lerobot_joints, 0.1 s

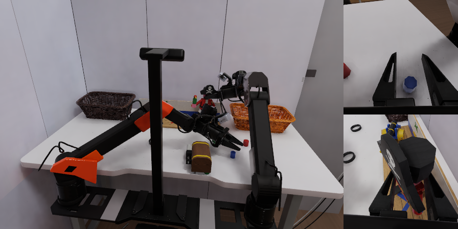R joints 2 136 -121 34 68 -45, 496 -148 160, 19 94 -29, 97 -22 -8, 37. L joints -60 153 -119 -11 -50 18, 210 -279 57, -38 -89 -26, -93 37 7, 35. Camera -556 -117 520, 90 13 -41, 14 -99 1
{"right_j1.pos": 2.5, "right_j2.pos": 136.2, "right_j3.pos": -121.1, "right_j4.pos": 34.3, "right_j5.pos": 68.2, "right_j6.pos": -45.4, "right_grip.pos": 39, "left_j1.pos": -60.1, "left_j2.pos": 152.9, "left_j3.pos": -118.6, "left_j4.pos": -11.1, "left_j5.pos": -50.3, "left_j6.pos": 17.5, "left_grip.pos": 38}

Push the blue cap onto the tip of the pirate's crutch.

{"right_j1.pos": 2.5, "right_j2.pos": 136.2, "right_j3.pos": -121.1, "right_j4.pos": 34.3, "right_j5.pos": 68.2, "right_j6.pos": -45.4, "right_grip.pos": 0, "left_j1.pos": -60.5, "left_j2.pos": 152.7, "left_j3.pos": -112.1, "left_j4.pos": -18.0, "left_j5.pos": -48.3, "left_j6.pos": 15.6, "left_grip.pos": 38}
